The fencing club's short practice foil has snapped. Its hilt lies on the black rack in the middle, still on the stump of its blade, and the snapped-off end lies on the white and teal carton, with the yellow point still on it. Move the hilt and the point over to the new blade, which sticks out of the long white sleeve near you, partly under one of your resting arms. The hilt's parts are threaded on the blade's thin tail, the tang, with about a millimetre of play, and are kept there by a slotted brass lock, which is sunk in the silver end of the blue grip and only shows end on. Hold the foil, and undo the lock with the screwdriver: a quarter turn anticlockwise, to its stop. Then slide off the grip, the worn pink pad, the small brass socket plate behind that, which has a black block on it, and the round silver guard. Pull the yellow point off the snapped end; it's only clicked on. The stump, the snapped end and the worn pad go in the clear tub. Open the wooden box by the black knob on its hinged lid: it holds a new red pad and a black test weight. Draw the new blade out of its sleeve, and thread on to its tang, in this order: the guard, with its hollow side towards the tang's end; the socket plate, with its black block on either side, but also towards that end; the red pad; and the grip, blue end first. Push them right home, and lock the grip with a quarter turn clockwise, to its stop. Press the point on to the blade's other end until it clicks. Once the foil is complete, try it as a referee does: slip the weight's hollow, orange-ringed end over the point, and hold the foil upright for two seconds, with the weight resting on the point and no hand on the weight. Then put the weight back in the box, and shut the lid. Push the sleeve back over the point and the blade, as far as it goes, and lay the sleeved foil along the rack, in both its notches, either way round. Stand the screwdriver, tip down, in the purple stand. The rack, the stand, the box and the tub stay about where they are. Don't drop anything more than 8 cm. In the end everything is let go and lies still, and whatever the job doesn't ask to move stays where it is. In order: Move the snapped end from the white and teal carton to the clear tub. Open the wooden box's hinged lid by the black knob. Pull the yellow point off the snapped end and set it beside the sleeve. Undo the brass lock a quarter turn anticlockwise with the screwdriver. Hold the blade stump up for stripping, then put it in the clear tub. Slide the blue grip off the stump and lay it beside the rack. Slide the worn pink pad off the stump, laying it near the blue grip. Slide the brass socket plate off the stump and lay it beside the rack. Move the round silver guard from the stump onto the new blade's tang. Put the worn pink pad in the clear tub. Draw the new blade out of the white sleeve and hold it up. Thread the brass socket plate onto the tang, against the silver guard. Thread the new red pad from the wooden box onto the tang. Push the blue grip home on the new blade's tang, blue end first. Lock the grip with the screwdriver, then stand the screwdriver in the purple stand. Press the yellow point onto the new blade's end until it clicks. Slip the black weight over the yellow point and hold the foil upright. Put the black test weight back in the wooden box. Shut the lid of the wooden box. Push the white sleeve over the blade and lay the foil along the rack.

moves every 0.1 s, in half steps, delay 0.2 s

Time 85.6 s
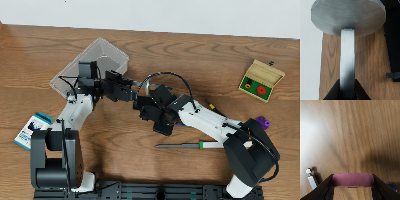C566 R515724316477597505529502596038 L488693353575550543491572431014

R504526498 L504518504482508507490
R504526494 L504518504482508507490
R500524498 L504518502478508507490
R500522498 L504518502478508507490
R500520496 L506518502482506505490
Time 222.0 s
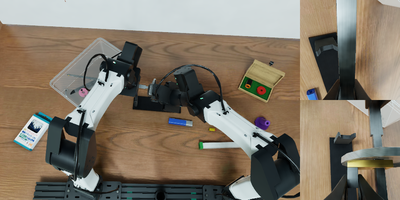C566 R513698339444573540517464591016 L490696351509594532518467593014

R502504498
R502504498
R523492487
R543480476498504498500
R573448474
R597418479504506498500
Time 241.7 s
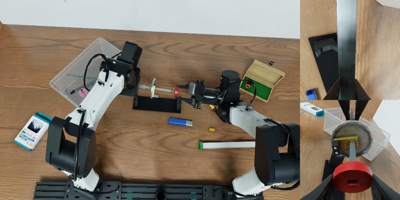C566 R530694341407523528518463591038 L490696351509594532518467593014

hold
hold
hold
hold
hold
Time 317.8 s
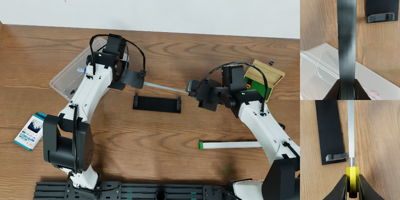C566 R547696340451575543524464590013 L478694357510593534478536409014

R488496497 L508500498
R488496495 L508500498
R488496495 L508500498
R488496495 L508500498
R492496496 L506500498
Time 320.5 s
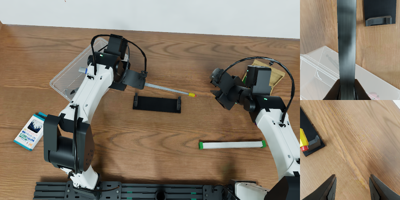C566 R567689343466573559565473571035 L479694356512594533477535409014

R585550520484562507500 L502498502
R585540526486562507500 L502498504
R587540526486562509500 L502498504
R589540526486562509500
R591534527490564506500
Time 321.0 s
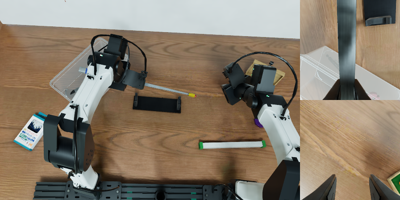C566 R579695349482575563587482546035 L479694356512594533476535409014

R592526531492564506500
R592522531492564506500
R594522531492564506500
R594522529494564504500
R596522529494564504500
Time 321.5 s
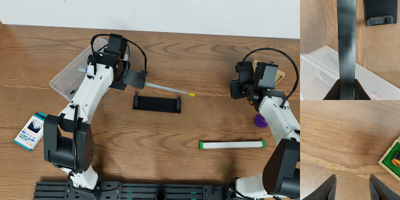C566 R592703355498580560599492514035 L479694357512593534476535410014

R595524527494564504500
R595524527494564504500
R593528523492564504500
R593530521492562504500
R573520510494546500500
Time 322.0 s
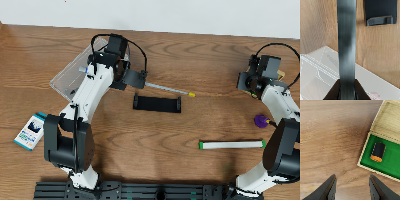C566 R605708362514583554598497480035 L479694357512594533476535409014

R560526507494538498500
R550530508496530498500
R549536512496528498500
R544536506496524496500
R540520504498518494500
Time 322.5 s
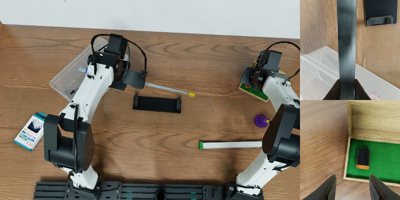C566 R613714366522586547591500458035 L479694357512594533476535409014

R534514504500514492500
R532512504500512492500
R530516503498510492500
R530520501498508494500
R528518503498508492500
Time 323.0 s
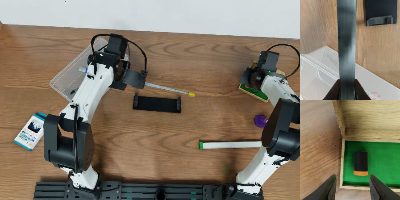C566 R615719368523586545588501453035 L479694357512594533476535409014

R528518503498508492500
R528516501498508494500
R526510499498506494500
R526504499500506492500
R526500499500506492500
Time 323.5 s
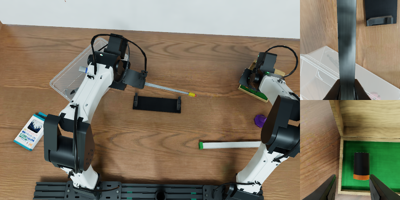C566 R615722369524587544588500452035 L479694357512594533476535409014

R526502497498506492500
R526504495498506494500
R522502497498506494500
R516502497498504496500
R508500500
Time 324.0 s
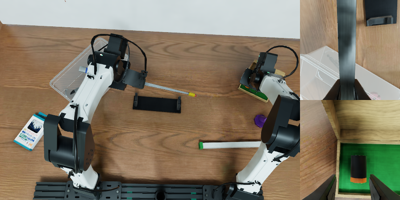C566 R617723369525586544587499451035 L479694357512594533476535409014

hold
hold
hold
hold
hold
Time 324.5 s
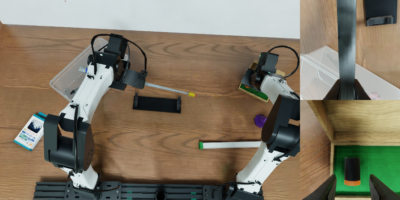C566 R619723369528586543586498449035 L479694357512594533476535409014

R500516502
R502532504
R504544508
R504550506
R502544504
R500538502
R498524500
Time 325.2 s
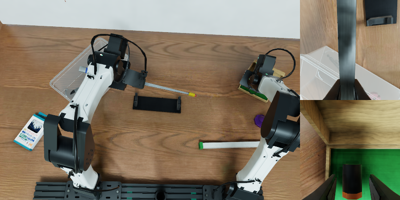C566 R620729370528586543586498449035 L479694357512594533476535409014

R498514498
R498506498
R498504498
R496504498
R496504498
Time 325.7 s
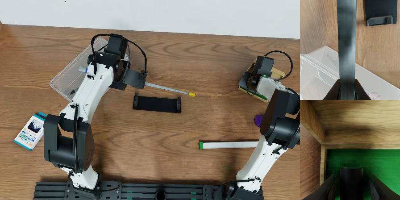C566 R620732371528586543586498449035 L479694357512594533476535409014

R496506496
R496506496
R496508494498500500474
R496508494498500500474
R496508494498500500487
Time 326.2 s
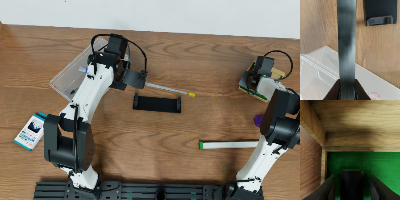C566 R621732371528585544586498449029 L479694357512594533476535409014

R496508494498500500488
R496508494498500500488
R496508492
R498506492
R498506492
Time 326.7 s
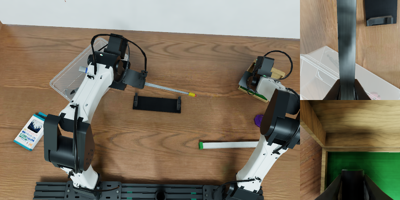C566 R621732372528585544586498449022 L479694357512594533476535409014

R500486496502500500490 L506490496502496494490
R500466500506500498490 L514480491503494486490
R502446508510500498490 L523466487505490476490
R505424516512500497490 L531452480506488468490
R499396514512500497490 L535444478508488464490
R493368516514498497490 L535442476508488464490
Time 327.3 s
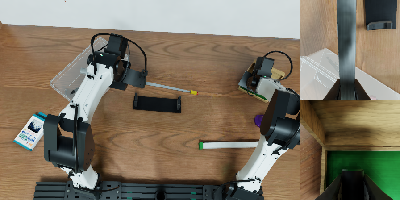C566 R620732371528585544586498449022 L481694356515593533480536409014

R493352526520496495490 L531456474506490468490
R500360542526498493490 L521476475501494478490
R482362533534492494490 L521484473499494478490
R461372512538488496490 L524484469501494476490
R444376493538484498490 L528478467503494472490
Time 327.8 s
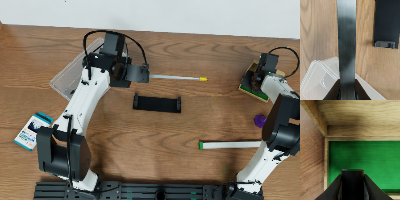C566 R619724367527587541586497449022 L486685355528588539493543410014

R435378487540480500490 L530472466503492470490
R433384489542478500490 L534472466502492468490
R435390491542478500490 L534478466500494468490
R433390489542478500490 L536482462498494468490
R431388485542478500490 L536482462498494468490
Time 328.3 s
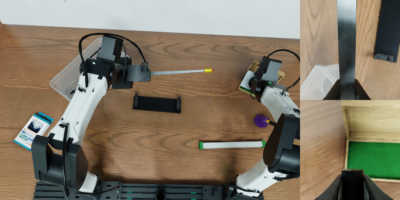C566 R611709363525577558590504456022 L490681353538582544504546411014

R433390485540478500490 L534482464498494468490
R433388485542478500490 L534482464500494468490
R433390483544476500490 L534484464500494468490
R433396481542476500490 L532486462498496468490
R431394479540476500490 L532488462498496468490
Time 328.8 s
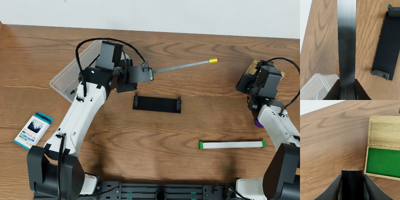C566 R601696358518563576594512467022 L494678351547574548517546413014

R429394478542476500490 L532488464498496468490
R431396475542478500490 L532488462499496470490
R433396473540478502490 L532490462498496468490
R432396471540478502490 L532490462498494468490
R434398471540478502490 L530492462496496468490
